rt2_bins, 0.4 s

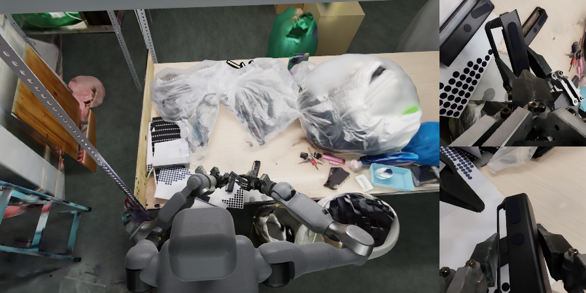R 474 -157 97, 51 63 -59, 77 -63 0, 42. L 455 -133 143, 38 -60 -70, 37 -60 71, 0. Camera -85 -31 1395, 51 -2 -86, -3 -100 0

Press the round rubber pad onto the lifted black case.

0 128 128 128 128 128 128 163 130 122 125 128 128 128 255
